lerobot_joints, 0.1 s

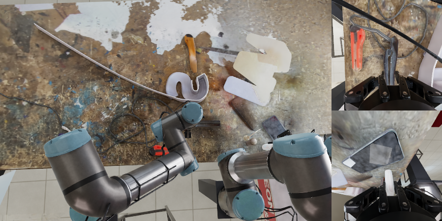R joints 12 -80 126 -88 -80 -174, 220 -467 61, 1 77 -64, -100 -1 -3, 28. L joints 25 -72 118 -136 -90 27, 335 -99 30, 0 0 -100, 100 -3 0, 39. Camera 150 3 1333, 19 -1 -98, -3 -100 0
{"right_j1.pos": 12.3, "right_j2.pos": -79.6, "right_j3.pos": 126.4, "right_j4.pos": -87.6, "right_j5.pos": -80.1, "right_j6.pos": -173.7, "right_grip.pos": 32, "left_j1.pos": 25.2, "left_j2.pos": -71.7, "left_j3.pos": 118.1, "left_j4.pos": -136.4, "left_j5.pos": -90.0, "left_j6.pos": 27.1, "left_grip.pos": 44}

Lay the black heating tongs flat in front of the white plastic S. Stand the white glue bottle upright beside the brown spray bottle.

{"right_j1.pos": 12.0, "right_j2.pos": -78.5, "right_j3.pos": 126.8, "right_j4.pos": -88.5, "right_j5.pos": -80.2, "right_j6.pos": -174.0, "right_grip.pos": 77, "left_j1.pos": 25.2, "left_j2.pos": -70.6, "left_j3.pos": 118.5, "left_j4.pos": -137.8, "left_j5.pos": -90.0, "left_j6.pos": 27.4, "left_grip.pos": 85}
